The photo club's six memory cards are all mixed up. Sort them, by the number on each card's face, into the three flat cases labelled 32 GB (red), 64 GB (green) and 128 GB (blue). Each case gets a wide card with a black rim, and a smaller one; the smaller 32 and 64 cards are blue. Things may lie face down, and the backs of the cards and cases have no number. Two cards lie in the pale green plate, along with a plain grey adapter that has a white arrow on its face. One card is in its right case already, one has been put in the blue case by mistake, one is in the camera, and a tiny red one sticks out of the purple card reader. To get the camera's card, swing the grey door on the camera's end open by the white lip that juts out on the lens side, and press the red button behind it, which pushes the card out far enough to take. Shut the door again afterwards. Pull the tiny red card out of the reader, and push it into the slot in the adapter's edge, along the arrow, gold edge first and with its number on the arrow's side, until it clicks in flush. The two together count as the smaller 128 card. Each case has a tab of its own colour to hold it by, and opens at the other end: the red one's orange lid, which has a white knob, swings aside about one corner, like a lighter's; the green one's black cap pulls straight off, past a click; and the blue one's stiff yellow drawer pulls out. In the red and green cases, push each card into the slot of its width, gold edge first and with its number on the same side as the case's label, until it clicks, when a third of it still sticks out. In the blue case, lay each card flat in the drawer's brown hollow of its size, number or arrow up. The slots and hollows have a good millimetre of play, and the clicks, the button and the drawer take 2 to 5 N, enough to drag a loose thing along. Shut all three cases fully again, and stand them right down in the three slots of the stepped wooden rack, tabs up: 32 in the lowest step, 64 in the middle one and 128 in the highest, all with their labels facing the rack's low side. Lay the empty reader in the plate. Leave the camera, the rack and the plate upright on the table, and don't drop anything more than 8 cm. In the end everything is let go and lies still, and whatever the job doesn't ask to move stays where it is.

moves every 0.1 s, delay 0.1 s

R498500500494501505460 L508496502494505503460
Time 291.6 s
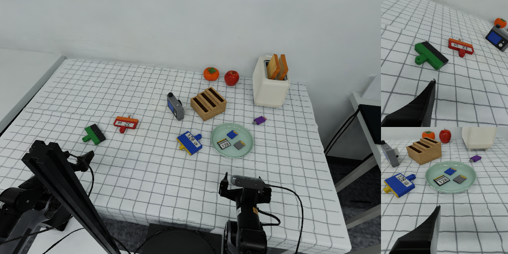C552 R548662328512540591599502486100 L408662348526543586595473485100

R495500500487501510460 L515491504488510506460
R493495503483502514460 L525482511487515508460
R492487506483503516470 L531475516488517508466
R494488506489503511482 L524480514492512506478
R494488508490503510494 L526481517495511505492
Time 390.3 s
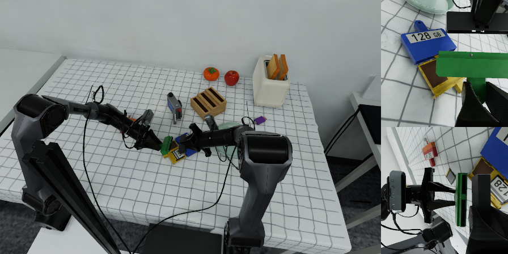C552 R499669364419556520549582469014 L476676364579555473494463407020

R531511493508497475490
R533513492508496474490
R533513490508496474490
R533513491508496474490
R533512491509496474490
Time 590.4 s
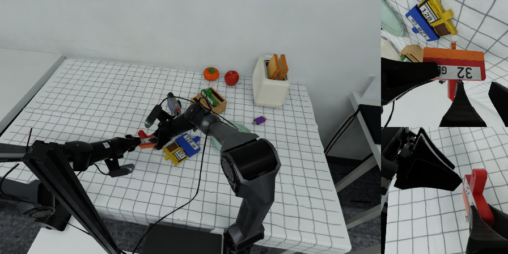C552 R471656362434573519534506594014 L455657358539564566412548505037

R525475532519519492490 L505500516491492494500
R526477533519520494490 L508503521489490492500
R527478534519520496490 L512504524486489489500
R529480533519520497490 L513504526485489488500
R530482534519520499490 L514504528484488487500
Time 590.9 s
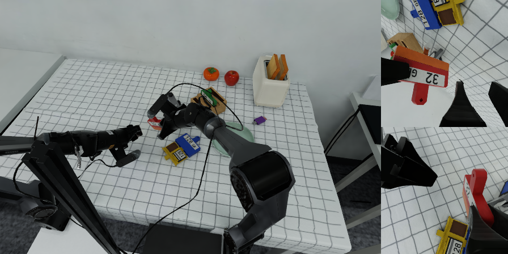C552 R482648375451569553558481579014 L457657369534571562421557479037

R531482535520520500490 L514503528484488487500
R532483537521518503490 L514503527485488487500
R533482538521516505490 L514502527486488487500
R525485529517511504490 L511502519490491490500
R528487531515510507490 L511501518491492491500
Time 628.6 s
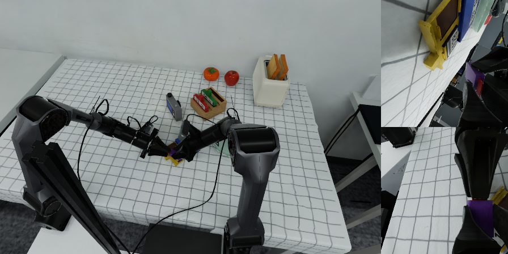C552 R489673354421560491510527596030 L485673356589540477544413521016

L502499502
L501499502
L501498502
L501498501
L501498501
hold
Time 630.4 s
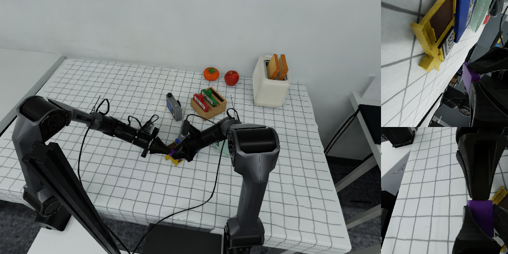C552 R489673354421561491510527596030 L485672356589539477543412521001

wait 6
L496498500
L492497501
L489495502
L488495503
L491497502
L493498501
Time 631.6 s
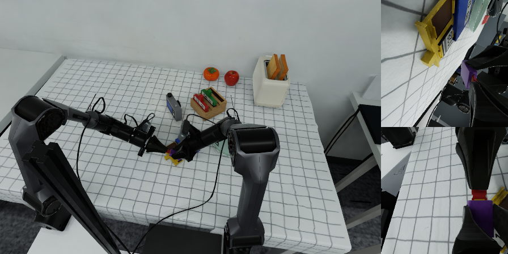C552 R488673354421560491510527596030 L482670357590538477543412521001

L493498501
L492497502
L492497502
L493498501
L495499501
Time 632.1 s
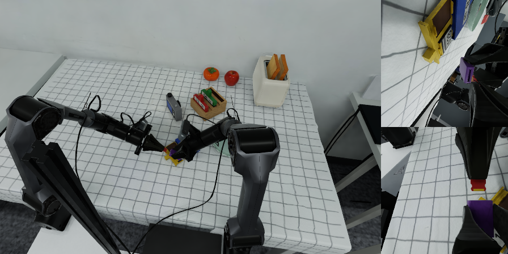C552 R488673354421560491510527596030 L479669357590538477543412521001

L497500501
hold
hold
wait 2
R508492505498508498490
R515484510497516497490
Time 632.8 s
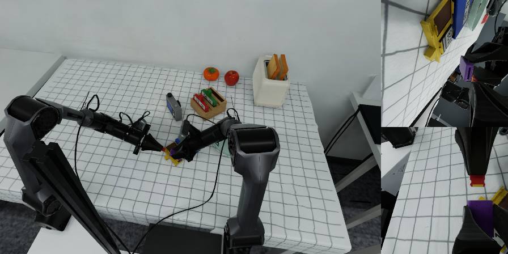C552 R489673355421561492511526596030 L478668357589538477543412521001

R521482513495522495490
R523486514494525495490
R523491513494525495490 L501500500502500501500
R523494514494525495490 L501501500504501501500
R524496514494525494490 L502501500508504502500
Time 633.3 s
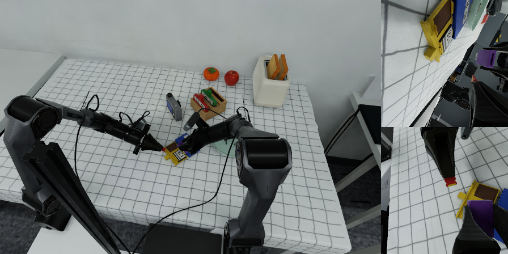C552 R499666362428567516545529584030 L478668357589538477543412520001

R524497514494526494490 L503502500511505503500
R524498514494526495490 L505502500517508504500
R524499514494526495490 L507502500520510504500
R525500514494526495490 L507502500523512504500
R525501514495526495490 L507502501524512504500
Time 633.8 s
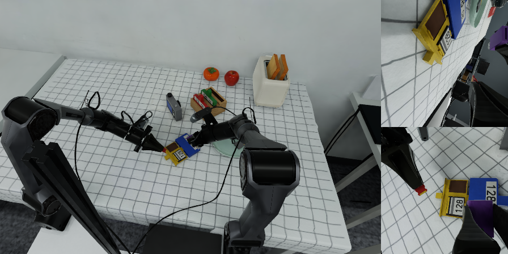C552 R507665368440574532571529565030 L479669357585546475548412500001

R526502514495526494490 L507502501525512504500
R525502514495526494490 L508502501525512505500
R524503514495525495490 L508502501525512505500
R523502515496525495490 L508502501525513505500
R523502517497525495490 L508501502525513504500
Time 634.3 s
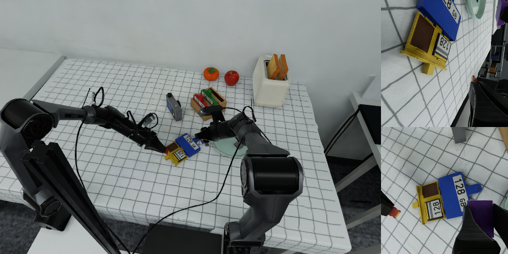C552 R518667373460581543590527534030 L482669356578559477550420465001

R523500518497525494490 L508501502525512504500
R524501519498525494490 L508501503525512504500
R524502519498525494490 L508500503525512504500
R524506519497525494490 L509500503525512504500
R523507519497525494490 L509500503525512504500
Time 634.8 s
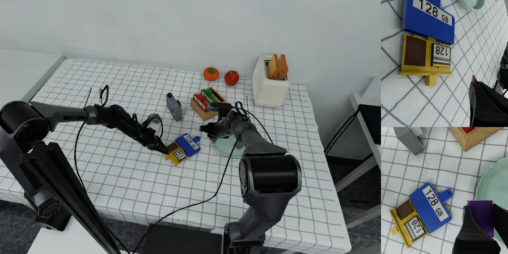C552 R529669378484587547598518500030 L484670355570569482544439435001

R523508519497525494490 L509499504525512504500
R522508519498525495490 L509499504525512504500
R522510518498525495490 L509498505525512503500
R522512516497525495490 L509498505526512503500
R520514515497523495490 L509498505524511503500
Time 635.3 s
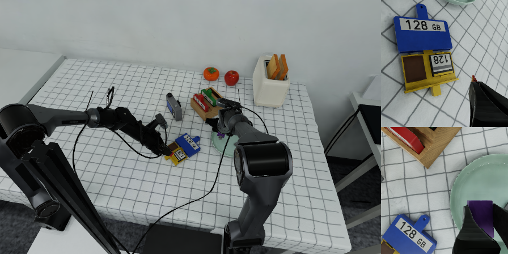C552 R540673385508589544593509465030 L486671354563577491532464413001

R517514513497520495490 L508498505522510502500
R513512511497516496490 L507497505518508502500
R507508507499511497490 L506497505513505501500
R505507506499508498490 L506497505511504500500
R503507506499506498490 L506497505510503500500
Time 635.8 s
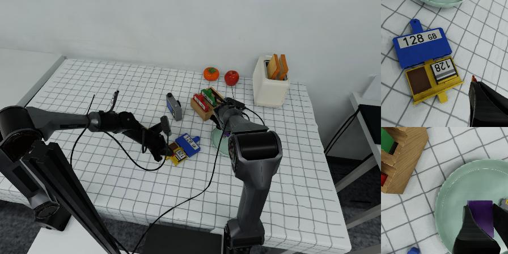C552 R546678388522590537584502446030 L488671354560580500523483404001

R503507506499506499490 L506496505510503500500
R503508505499506499490 L505497504510503500500
R503508505500505499490 L505496505509503500500
R503507505500505498490 L505497504509502500500
R501505504500504498490 L505497504508502500500
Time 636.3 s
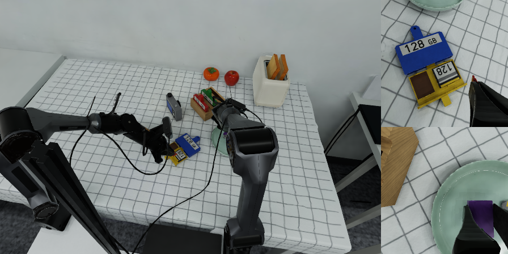C552 R548681389526590534580500439030 L488671354559581504518492402001

R500504504 L505497504507502499500
R499502503 L504497504505501499500
R498502503 L503497504504500499500
R497501503 L503497504503499499500
R497501502 L503497504503499499500
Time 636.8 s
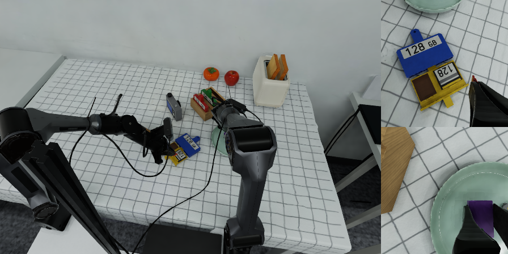C552 R549682390528590534578500438030 L489671354559581506516496401001

R497500502 L503497503
R497500502 L502498502
R498500502 L501499501
hold
hold
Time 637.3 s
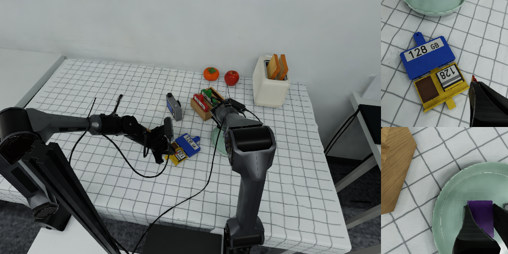C552 R548682390528590534578499438030 L489670355559580508516498401001

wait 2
R499508501 L503500499507505501500
R499515502500501500490 L505500499513509502500
R499517502 L507500499519513502500
R499516502 L506501499521515503500
R499511501 L506502499522515503500
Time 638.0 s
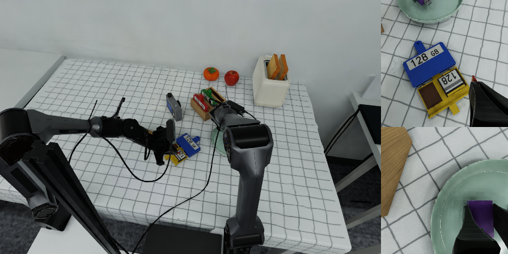C552 R549686391530590533577498436030 L492670355560579514505514401001

R499508500 L505502498522516504500
R499505498 L505502498522516504500
R499504498 L505502499521516504500
R499504497 L505503499521516503500
R499504497 L506503499521515503500
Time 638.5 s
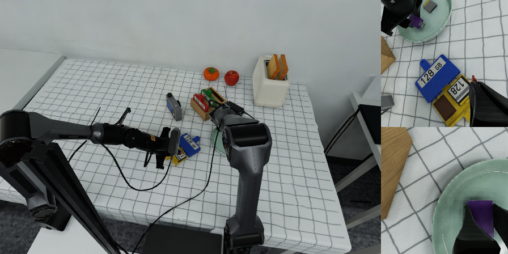C552 R548687391529590534577499436030 L495669354562575525481544412001

R499503498500500500514 L506504498522515503500
R500501499500500500513 L506504498520514503500
R500500500500500500511 L506506498521516504500
L506507498521516504500
R500490497 L506507498521517503500
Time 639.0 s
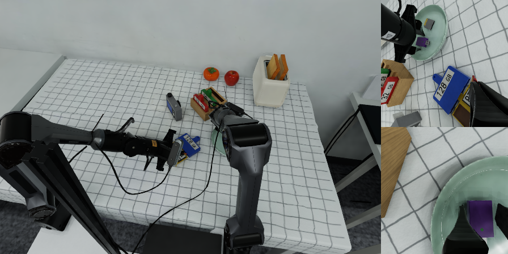C552 R548688391529590534577499436042 L499668353566569531466564431001

R500480495499501501500 L506507498521517503500
R505480487496506505506 L507507498520517502500
R510484480493510509506 L508507497519516502500
R514489477491514512500 L508507497518515502500
R516492477491514512500 L507507497517514502500
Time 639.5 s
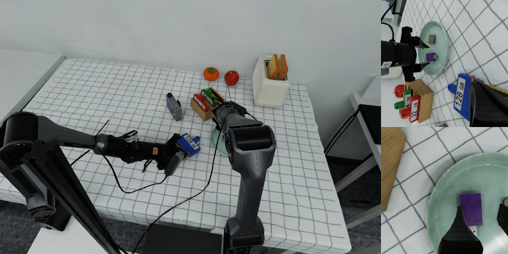C552 R550684385525593526573500431047 L502668353572560534453579461001

R513493482493511510500 L504507497514512502500
R510494485494509508500 L504507497513510501500
R508494489496508507500 L503507497511509501500
R507493491496507506500 L503507498510508501500
R506493492497506506500 L502507498508507501500
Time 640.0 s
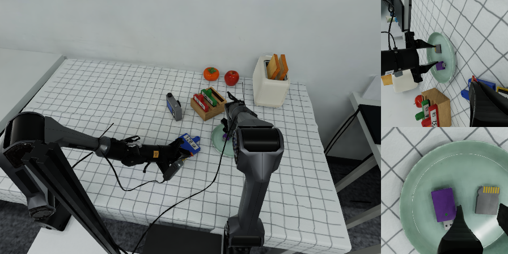C552 R554684378517598514563500422047 L504668352577554533449584482001

R505492494498505505500 L501507499507507502500
R505493495499505504500 L503507498510509501500
R504493497499504503500 L504507499514512501500
R503493499500503502500 L503507499512510501500
R501493500 L501507500509507501500
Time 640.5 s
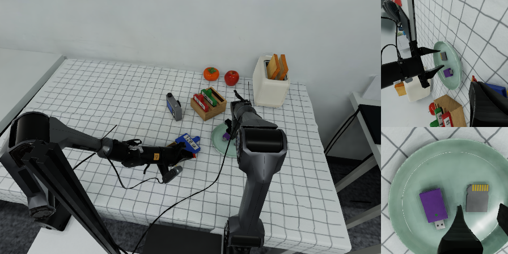C552 R556684376514599510559499419047 L507668350582549530448586501001

R501493501 L500507500506505501500
R501493502 L499508501504503501500
R501493501 L498508502502502502500
R501494501 L497508502
R500496501 L497508502
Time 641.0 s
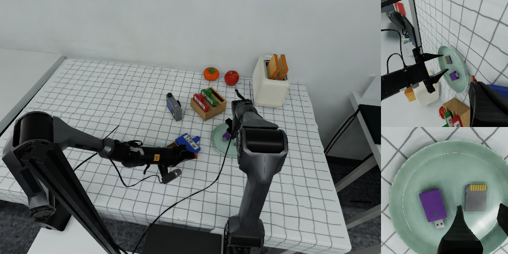C552 R556683376513599510558500419047 L508668350584547528449586508001

L497508502
L497507502
L498505501
L499502501
hold
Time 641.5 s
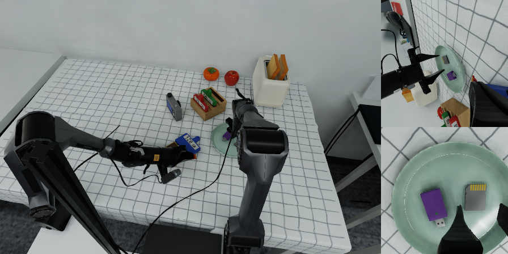C552 R556682376513599510558501419047 L507670351583548528448585508001

hold
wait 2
R501506500
R502511500
R502511500
R502514498
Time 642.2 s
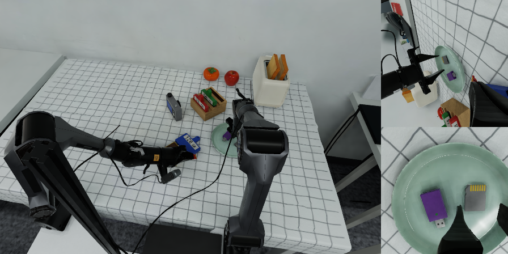C552 R556683377513599511558501418047 L507670351583548528448585508001

R501517497
R501518497498501499500
R501515497
R501515497
R501515497
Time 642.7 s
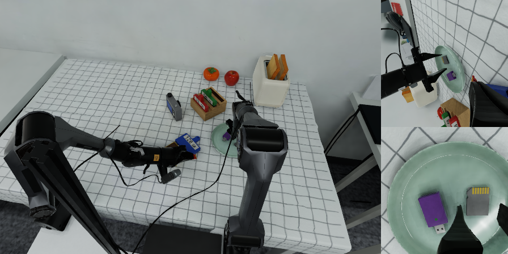C552 R556686377513599510557501418047 L507670351583548528448585508001

R501515497
R501513497
R501512497
R501510497
R501509497
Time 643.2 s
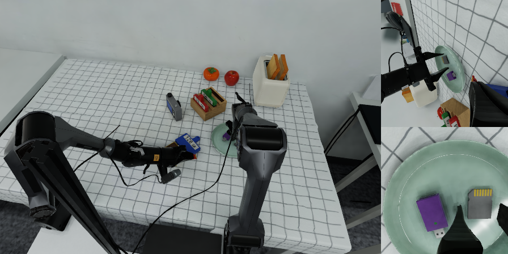C552 R557688377513599511557501418047 L507670351583548528448585508001

R500509497
R500509497
R500507497
R500504498
hold
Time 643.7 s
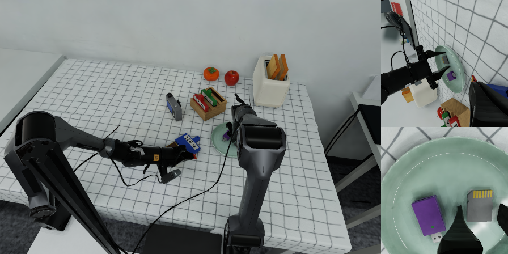C552 R557689376514599510557500418047 L507670351583548528448585508001

hold
R499502499
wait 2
R500501499499500501460
R500501499499500501460
R500501498499500500467
R500501498499500500470
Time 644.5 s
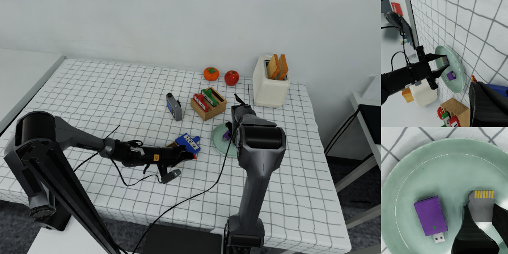C552 R557689377514598511557501418031 L507670351583548528448585508001

R500501498499500500470
R500501498499500500470
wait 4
R499490499
R499479498
R499470498
R498462502
R496461507504500502490
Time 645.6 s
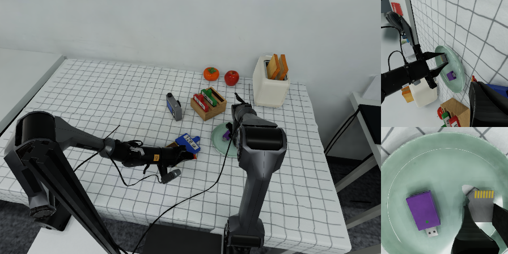C552 R557685374514599506557496418031 L507670351583548528448585508001

R494464507505501503490
R487464501504503506490
R481462496504505509490
R472463491504507513490
R466465488504508515490
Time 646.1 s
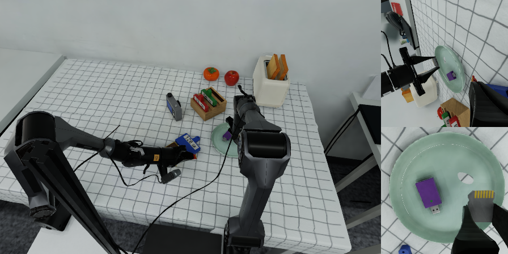C552 R552676371507600505553501415031 L507670351583548528448585508001

R470472491504507513490
R468479487503508514490
R464484483502510516490
R469487486502509514490
R466492486502510515490
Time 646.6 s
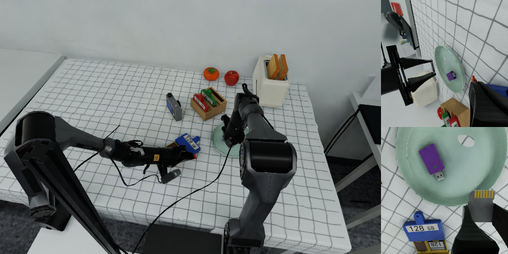C552 R540670364488599505542510410031 L507670351583548528448585508001

R464497485503510516490
R469497488503509514490
R472502493504509512490
R475505496505508510490
R477507497505508509490
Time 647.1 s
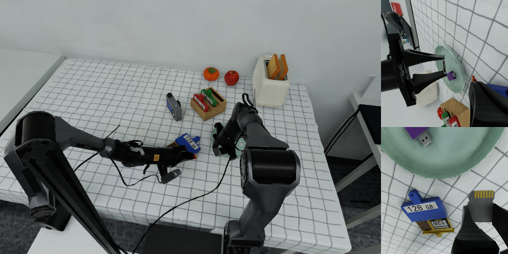C552 R529674356472596504530513405031 L507670351583548528448585508001

R481504499505507508490
R483498501505505505490
R485494503505503503490
R486492504505502502490
R488492504504502502490
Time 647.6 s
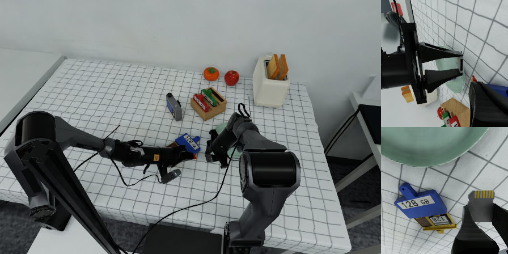C552 R522678353466594506524515404031 L507670351583548528448585508001

R489491504504502502490
R491491505504502501490
R491490505505502501490
R490489505505502501490
R493490505504502501490
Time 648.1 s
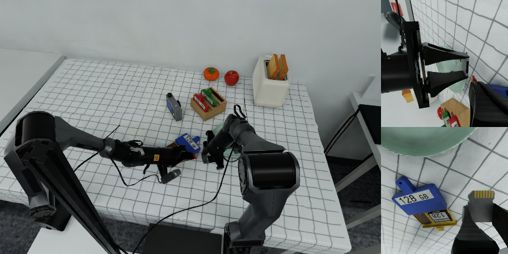C552 R519678352466594507523515404031 L507670351583548528448585508001

R495490506504502501490
R497491506504501501490
R497491506504501501490
R497491506504501501490
R498491506504501501490
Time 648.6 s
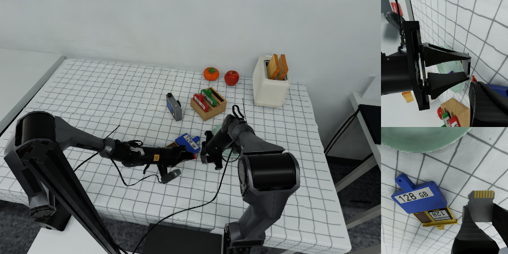C552 R519677352466594507523515404031 L507670351583548528448585508001

R498492506504501501490
R499494505503501500490
R499496504
R499498503
R500499503
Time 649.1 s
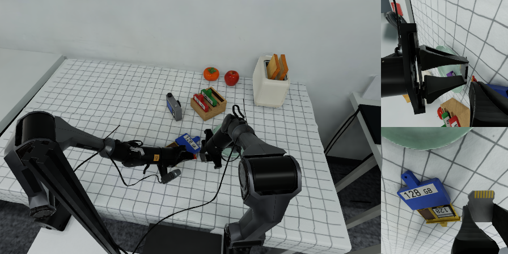C552 R518676353465593510522518404031 L507670351583548528448585508001

R501499502
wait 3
R498500500500500501490
R495501500501500502490
R493501500
R492501499
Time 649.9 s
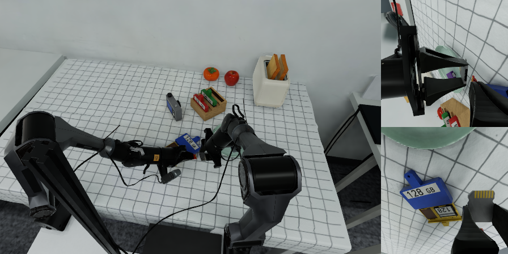C552 R517675354465593512521520404031 L507670351583548528448585508001

R492500497
R493500496
R495500496
R498500497
R499501497
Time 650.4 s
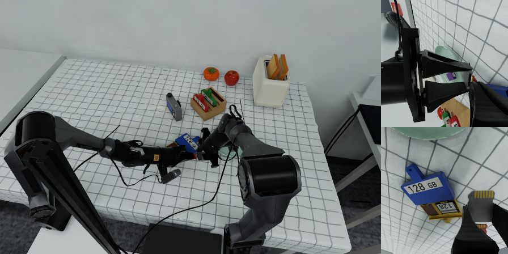C552 R515675354464593512522521405031 L507670351583548528448585508001

R499501497
R499502497
R499502497
R499502497
R500501498
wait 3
R499501499
R499501499
hold
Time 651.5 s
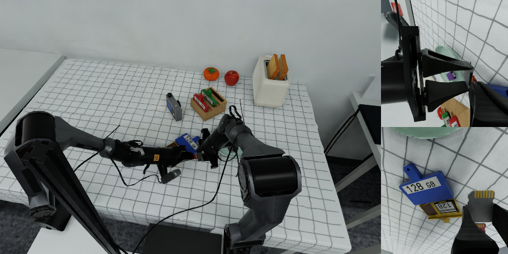C552 R515675353464593511521520404031 L507670351583548528448585508001

hold
R498499500
R497498499
R496498499
R496498499
R497499499
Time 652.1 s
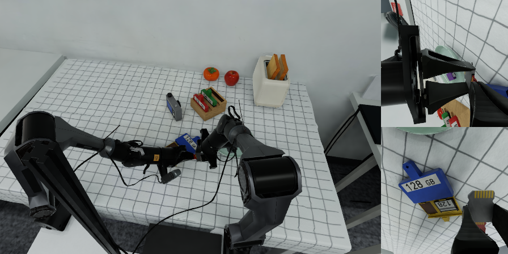C552 R513675353464592511521520404031 L507670351583549528448585508001

hold
hold
hold
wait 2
R498498499
R496497499
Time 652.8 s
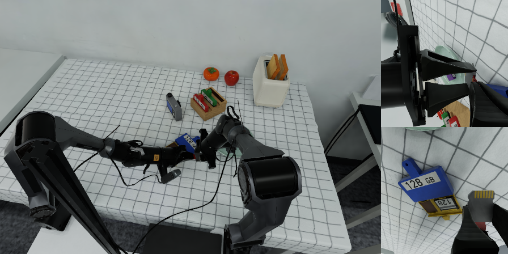C552 R513674352463592512521520404031 L507670351583549528448585508001

R495496498
R495496499
R496497499
R498497500
R499498500 L500500500500500499514
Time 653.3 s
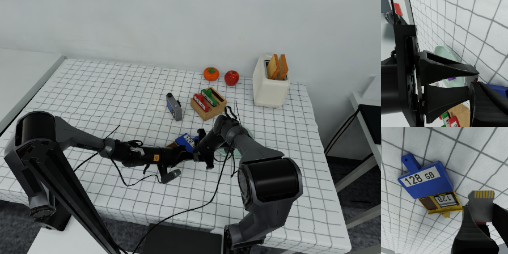C552 R511673352464592512520520404031 L507670351583549528447585508001

L500500500500500499510
R500498501 L500499500500500499506
R500498501
R500498501
R500498502
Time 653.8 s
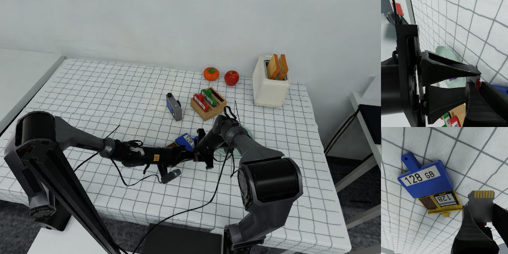C552 R511673352464592512521521404031 L507669351583548528448585508011

hold
hold
R503501500 L499502499
R505503501
R507505501
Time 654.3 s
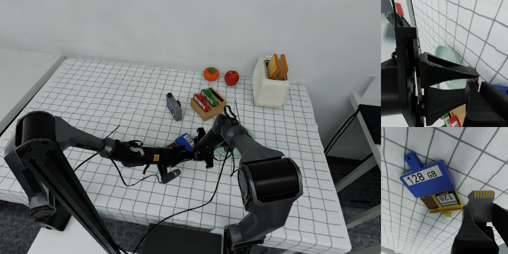C552 R511673352464592513521521404031 L507670351583548528448585508011

R508506502
R509507502
R507507501
R504507500
R502506499
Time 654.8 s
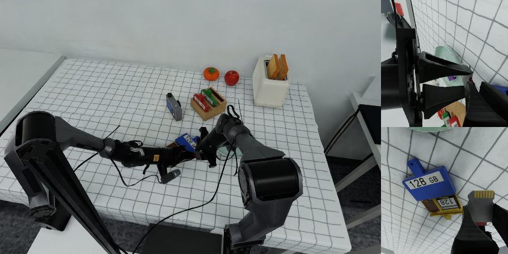C552 R513673354465593513522522405031 L507670351583548528448585508011

R502505499
R501505499
R501505499
R501504499
R501503498
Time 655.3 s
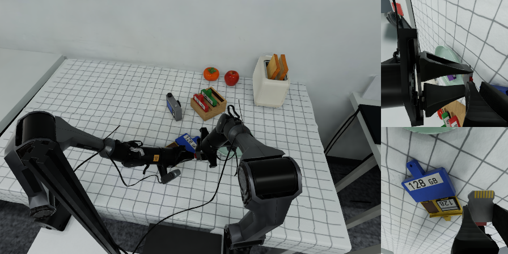C552 R514674354464593512522521405031 L507670351583548528448585508011

R500502498
R500502499
hold
hold
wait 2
L500500500500500500489
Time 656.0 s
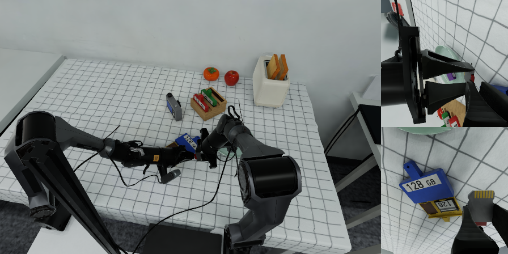C552 R514675353464593512521520404031 L507670351583548528448585508011

L500500500500500500489
hold
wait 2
R496497498
R493496497
R493496498
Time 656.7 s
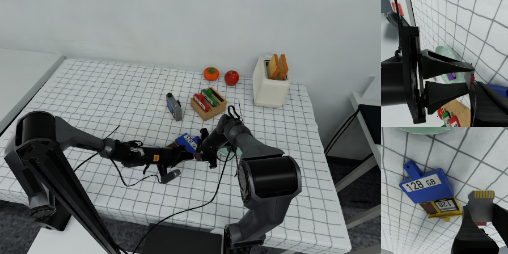C552 R514675353464593511521520404031 L507670351583548528448585508000

R493494498
R493493498
R494493499
R493492499
R492491499
